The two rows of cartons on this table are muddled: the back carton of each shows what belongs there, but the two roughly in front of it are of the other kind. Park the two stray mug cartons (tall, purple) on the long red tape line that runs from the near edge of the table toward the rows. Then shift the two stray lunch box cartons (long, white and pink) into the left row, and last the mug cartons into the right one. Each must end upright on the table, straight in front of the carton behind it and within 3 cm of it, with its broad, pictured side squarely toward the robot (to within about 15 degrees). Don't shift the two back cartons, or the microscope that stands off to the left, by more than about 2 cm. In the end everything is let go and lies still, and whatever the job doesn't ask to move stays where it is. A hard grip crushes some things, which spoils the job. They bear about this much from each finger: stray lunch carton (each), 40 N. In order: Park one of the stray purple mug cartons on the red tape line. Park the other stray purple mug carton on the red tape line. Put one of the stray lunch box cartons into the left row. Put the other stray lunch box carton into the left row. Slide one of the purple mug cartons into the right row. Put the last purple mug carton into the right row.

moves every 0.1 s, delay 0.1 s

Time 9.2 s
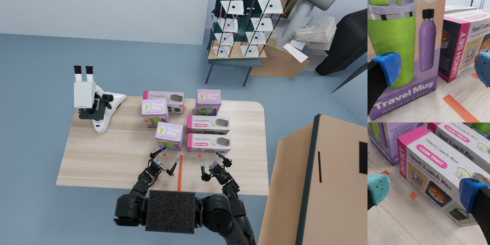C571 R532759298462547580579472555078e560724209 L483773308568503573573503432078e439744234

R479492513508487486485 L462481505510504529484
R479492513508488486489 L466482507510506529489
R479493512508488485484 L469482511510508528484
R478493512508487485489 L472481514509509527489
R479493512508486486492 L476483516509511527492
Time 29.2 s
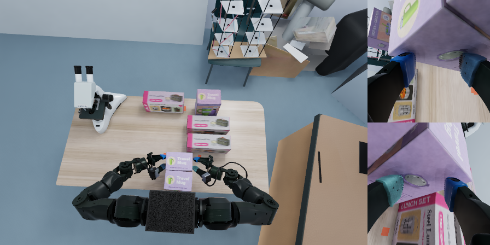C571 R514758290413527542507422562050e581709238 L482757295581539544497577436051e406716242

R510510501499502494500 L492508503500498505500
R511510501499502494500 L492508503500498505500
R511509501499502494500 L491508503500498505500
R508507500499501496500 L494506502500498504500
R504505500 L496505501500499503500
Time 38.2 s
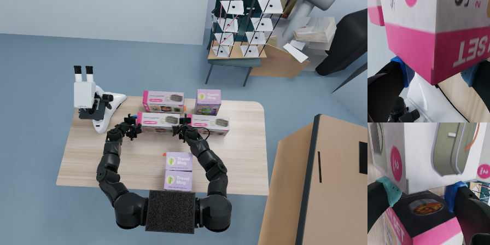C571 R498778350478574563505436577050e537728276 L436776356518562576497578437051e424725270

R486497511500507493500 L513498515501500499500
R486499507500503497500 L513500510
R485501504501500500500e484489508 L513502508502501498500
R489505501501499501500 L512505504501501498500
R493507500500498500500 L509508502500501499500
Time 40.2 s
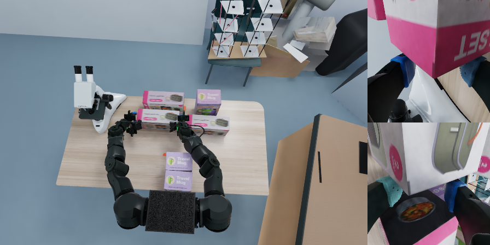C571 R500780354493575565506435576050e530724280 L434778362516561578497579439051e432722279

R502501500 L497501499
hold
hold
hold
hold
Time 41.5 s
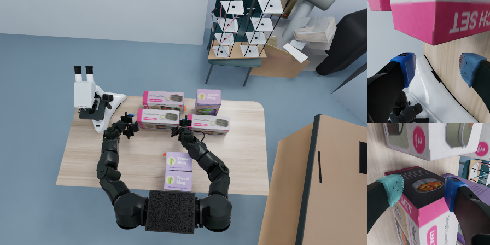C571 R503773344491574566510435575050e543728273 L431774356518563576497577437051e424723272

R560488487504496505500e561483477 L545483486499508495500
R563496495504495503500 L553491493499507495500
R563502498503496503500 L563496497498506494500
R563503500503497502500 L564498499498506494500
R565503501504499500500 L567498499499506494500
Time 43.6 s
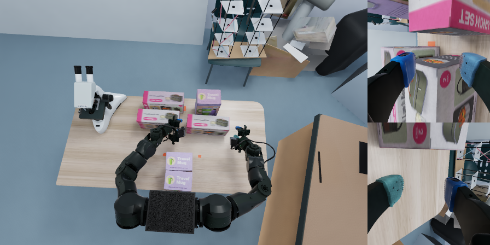C571 R574772336481562576505424564050e575714256 L500768346545563563497572431051e441732275

hold
R498504505 L502505503
R496508511501500499500 L504511506
R493514520 L507519510
R489519525 L509524513499500501500
R491517524 L506524511
R494514520 L503520510499499502500
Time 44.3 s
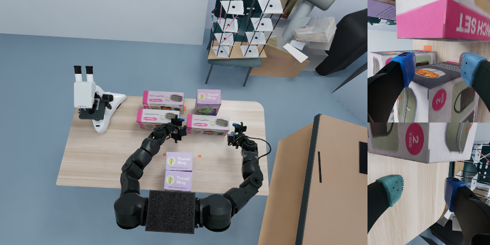C571 R571778343481562576504423564050e569718263 L503775350545563563497571430051e447731278

R492509514 L507514508
R487505509 L515507506
R482501505501499502500 L518500501500502498500
R480499503501496504500 L517495497500503496500
R482496502500495505500 L514491496501503496500
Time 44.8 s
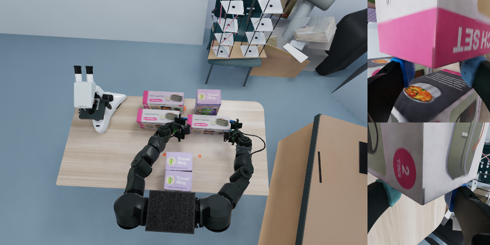C571 R568782348484562577504423563050e562720270 L507781353543565563497571429051e457729281

R483495502500496504500 L513489496501503496500
R483489502501496504500 L513482497501504496500
R483484502501496504500 L514478497500504496500
R485487503502497504500 L515480498502503495500
R484493503502497504500 L515486498502503494500
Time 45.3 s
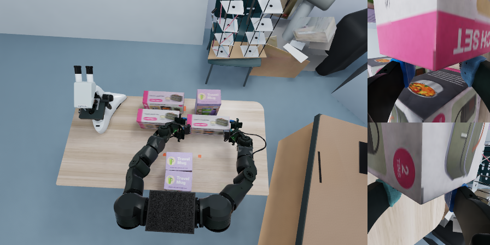C571 R568779348483563575503424565050e565719268 L507779352542566562495570429051e454729281

R484497503501497504500 L513490498501503495500
R484497503501497504500 L514491497501503495500
R484497502501497504500 L514490498501503495500
R484497502501497504500 L514490498501503495500
R485498502501497504500 L513491498501503495500
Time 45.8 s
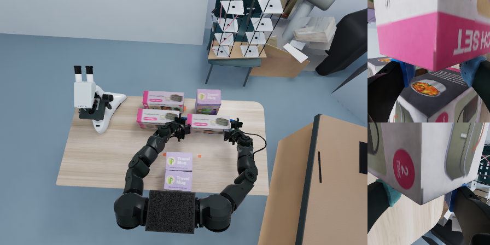C571 R568778348483563576503424564050e566719267 L507778353542566563496570429051e454729281

R486498502501497504500 L513491498501503496500
R486498502501497504500 L513491498501503496500
R486499502501497503500 L513492498501503496500
R486499502501497503500 L513492497501503496500
R486499502501497503500 L513492497501503496500
R486499502501497503500 L513492498501503496500
R486499502501497503500 L513492497501503496500
R486499502501497503500 L512492497501503496500
R486499502501497504500 L513492497501503496500
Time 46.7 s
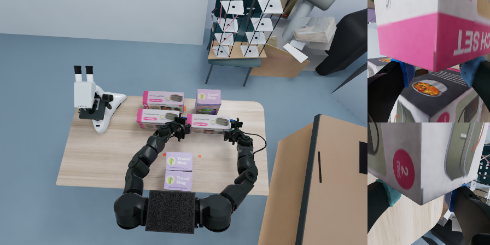C571 R568778348483563576504423564050e566719267 L507777353542566563496570429051e454729281

R486499501501497503500 L513493497500503496500
R486499501500496503500 L513493497500503496500
R486498502500496503500 L513493497500503496500
R486498502501497503500 L513493498501503496500
R486498503501497503500 L513493498501503496500
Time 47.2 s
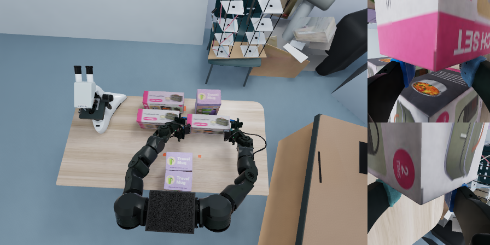C571 R568778348483563576504423564050e566719267 L507778353542566563496570429051e454729281

R486499502501497503500 L512493498501503497500
R487499502501497503500 L512493497501503497500
R487499502501497503500 L512493497501503497500
R486499502500497503500 L512493497501503497500
R486499501500496503500 L511494497500503497500
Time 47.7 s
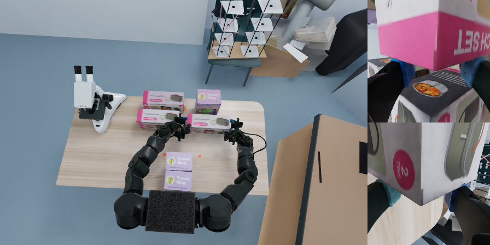C571 R568778348483563576504423564050e566719267 L507777353543565563496571429051e453729280

R486499502500496503500 L511494497500503497500
R484498495501495504500 L510493491500504495500
R483497488501494505500 L509493484501506494500
R479498473501492508500 L506495470500509492500
R477499462501491509500 L503496459499511490500
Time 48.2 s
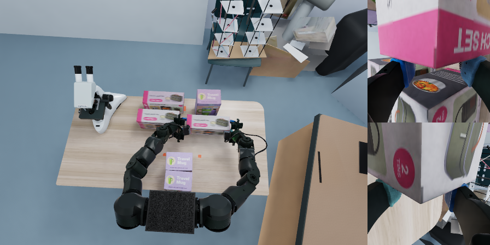C571 R567776345479561576504423563050e568718263 L506776350546563562496571430051e449731278

R463500456500488511500 L490495454499512489500
R451499454500486512500 L477495454499511490500
R435498468500486512500 L460497468500507494500
R429497482501487510500 L454495482500504495500
R425495495501487510500 L449495495501500498500
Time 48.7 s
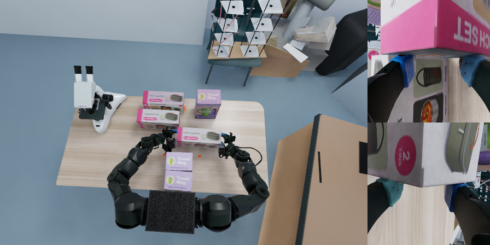C571 R547777328459556572505423563050e574718251 L488776332561558554495571430051e429732266

R424497497500487510500 L447497499500499500500
R424496501501488510500 L448497502500498500500
R424494503501488510500 L447497505500497501500
R424494502501488509500 L447497505501496502500
R425494501501488509500e467520516 L448497504501496502500
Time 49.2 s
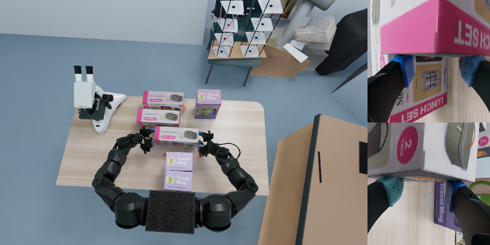C571 R519777330445551566505423564050e567725257 L461776334555561558496571429051e418726262

R431495497500489508500e468518513 L454498502500497503500
R438494495500491508500 L460497502501497503500
R455494501500493507500 L477497507501497502500
R468495506500493506500 L490498512500498502500
R483496510501495504500 L506498515500500500500
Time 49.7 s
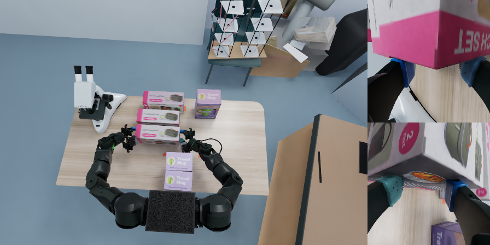C571 R495777333433545559505423564050e554731264 L436776338542565563496571429051e415722263

R491498512501496503500 L514500515501501498500
R494500511500496502500 L517502514500501498500
R494499511500496502500 L516501514
R493498512501496503500 L516499515501501498500
R493498513502496503500 L516499516501500498500
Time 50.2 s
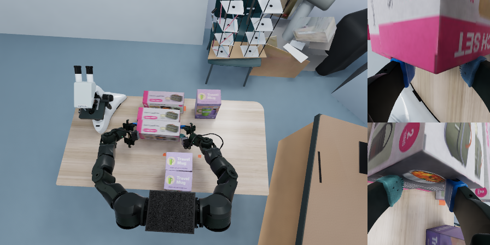C571 R497779340432545558505424564050e549730269 L438778345539566564496570429051e420723268

R494501508501497501500 L511502510501500499500
R494504503 L506504505501500499500
R493505499500498501500 L502506501500500500500
R495506499500499500500 L501506501
R500503500500499499500 L498503502500500500500
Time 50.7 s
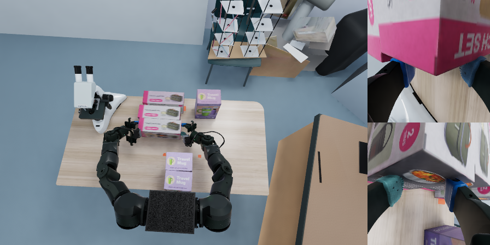C571 R499782343432544558505423564050e544729273 L439781348537566565497571429051e424723272

R504503500 L494501501
R510501497 L488499499
R516499496 L482497497
R515501498 L483498497500498503500
R512504500500503498500 L483501499499497504500
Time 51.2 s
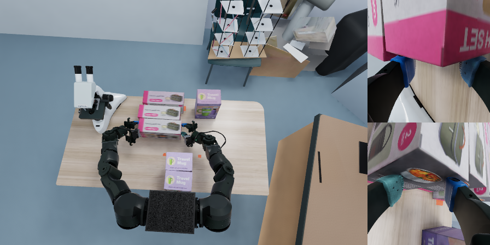C571 R499779342429542556504423563050e546728273 L439779348541564564497572430051e425723274

R512507502499504496500 L485504498498496504500
R512507502499503496500 L484506497498496504500
R513507502499503497500 L485505498498496504500
R513507502499503497500 L484506498498496504500
R510505501499502497500 L489505498499497503500
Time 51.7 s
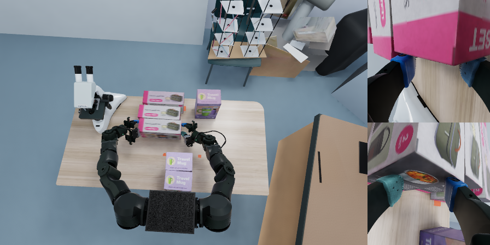C571 R499779342429542557504422562050e546728272 L439778348541564565497572431051e425722274

R507505501499502498500 L492503498499498502500
R506504501 L495501499
R503503500 L498501500
hold
hold
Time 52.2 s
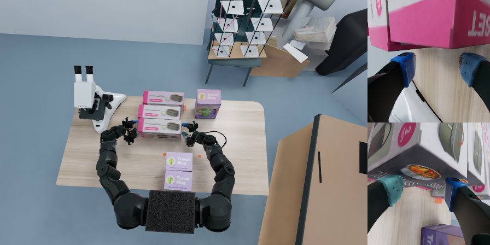C571 R500780342430543557504422563050e547728272 L436779348539565565497572431051e424722273

hold
hold
R505497495 L498494494500501499500
R509495490499499500500 L496489488500502498500
R517489480497499501500 L501481478500504496500
R521483473497498502500 L509475469500506494500
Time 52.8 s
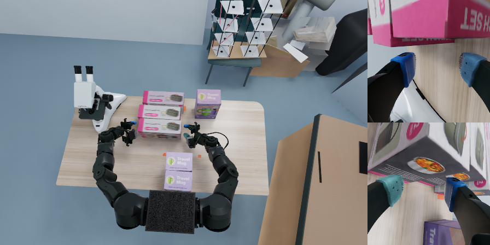C571 R505778338430545556504424565050e554727267 L435775343542564564497572430051e418721267

R525479463497498502500 L528475461500509491500
R525477457496498502500 L541479456500510490500
R519475451496498501500 L548484451499511490500
R514475449496499500500 L548486449498511490500
R512474446496498500500 L542484448498511490500
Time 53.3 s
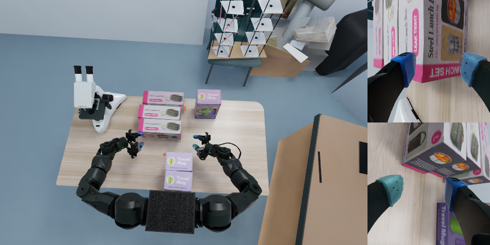C571 R516769319429547553504428569050e572720252 L451765323560557556497571430051e408716252

R516474445496499499500 L539481447499511489500
R518477453497500499500 L532481453499509491500
R516480459497500499500 L526483459498508493500
R513486471 L518487471498506495500
R509491479 L513491479499504496500
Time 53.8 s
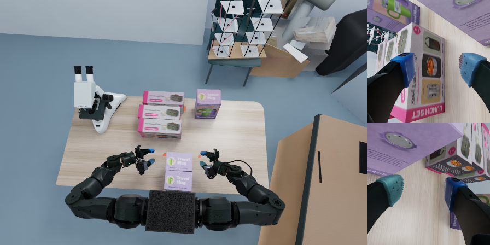C571 R524758296430551550503432574050e584700239 L467756301576548544497571429051e403707244

R503495490 L507496489499502497500
R499498495 L502499495
R499499499
hold
hold
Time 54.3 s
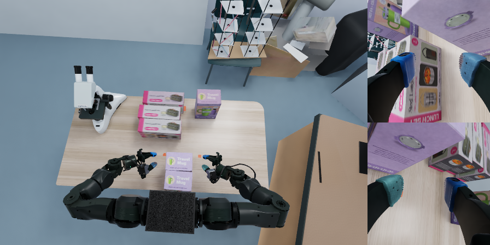C571 R526756292431552550503432574050e585695238 L470754297578546542497570429051e402706244

hold
R490503499501499501500 L509504499502501499500
R482506499504498501500 L517507498504502498500
R473509499506497503500 L525509496505503497500
R471510500507497504500 L528510496505503497500
R475507502504499503500 L526507499503502497500
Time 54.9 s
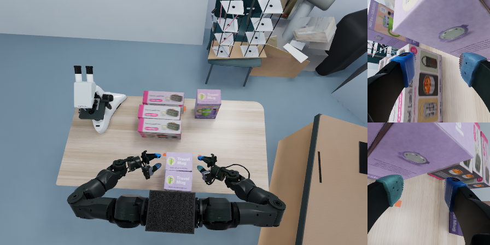C571 R516759291427546550502428569050e583702238 L478758295581541541496574433051e404711244

R481505504 L521504503
R483497501501498502500 L516498500501501498500
R483492496501496505500 L514492496501503496500
R485489494500496505500 L512491494500504496500
R486487494500496505500 L510490495500503496500
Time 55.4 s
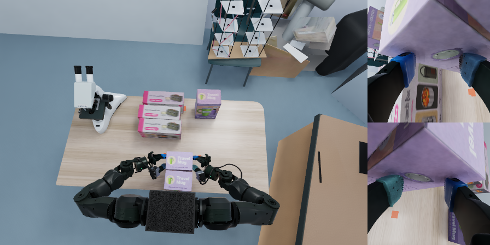C571 R513761293428546552503427568050e582707238 L483759296581540542497575434051e406716245

R486481494501496505500 L510484495500503496500
R487475495501496506500 L509478495500503496500
R487478496502496506500 L510479495501503495500
R487485497502496506500 L510485495501503494500
R487488497502496505500 L510489496501503494500
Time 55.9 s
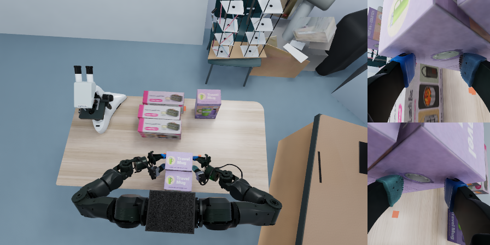C571 R513758292428547551502428569050e582705238 L482756295581543541495574433051e405714245

R487489497502496505500 L510489496501503494500
R487489497502496506500 L510489496501503494500
R487489497501496506500 L510489496501503494500
R487489497501496506500 L510489496501503494500
R487489497502496505500 L510489496501503494500
R487489497502497505500 L510489496501503495500
R487489497502497506500 L510489496501503495500
R487489497501496506500 L510489496501503494500
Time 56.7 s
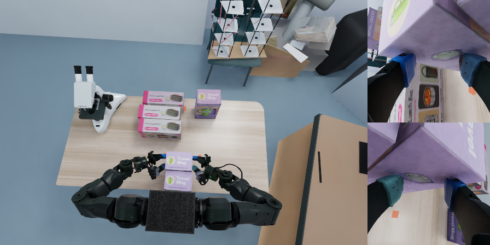C571 R513758292428548551501428569050e582705238 L482756295581542541495574433051e406714245

R487489497501496506500 L510489496501503494500
R487489497502496506500 L510489496501503494500
R491489503502497505500 L513489502501502495500
R495489509501498504500 L516489508501501495500
R502488521502499503500 L523488520501500496500
R506488530502500502500 L528488528501500497500
R514489540503501501500 L536488537502499498500
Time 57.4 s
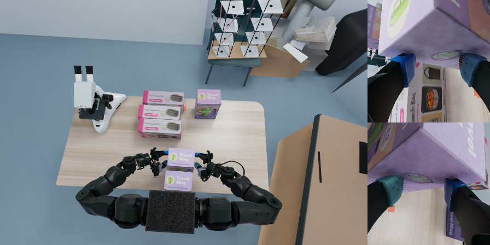C571 R518758299431550552501429570050e582706240 L487757303578545543495573432051e411720250

R519491545503501501500 L541488542502498498500
R523492548502502500500 L545488542502499498500
R523492548502502500500 L545489542502499498500
R521491549503502500500 L543489544502499498500
R519492551502502500500 L541489545502499498500
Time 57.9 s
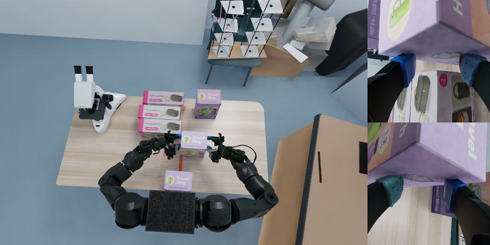C571 R533758320438555557501429570050e580709247 L502757323573549548496573432051e425730264

R515492553502502500500 L538489547502499498500
R514492555502502500500 L536490548501500498500
R509492549502501501500 L532490542501500498500
R505491544502501501500 L528489537
R500492533 L524490527501501498500
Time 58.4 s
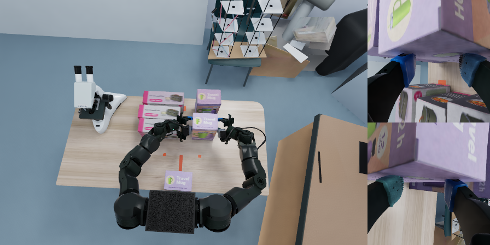C571 R548759346447559561501428570050e571713265 L516757349569550553498573432051e447726282

R497492527502499502500 L521490521
R494495518502498502500 L518493511502502497500
R491498512502498503500 L515496506502502497500
R491502506501498503500 L511500501501502497500
R493504504501499502500 L508502500501501498500
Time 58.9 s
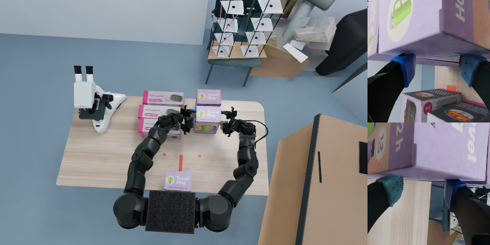C571 R552760353449559563502428569050e564712274 L520758356567550554499574432051e459720287

R493505503501498501500 L505504500
R493506501500498500500 L502507500500501501500
R496504501 L499505500
R500502501500499500500 L495502500500500502500
R505498499 L490498498
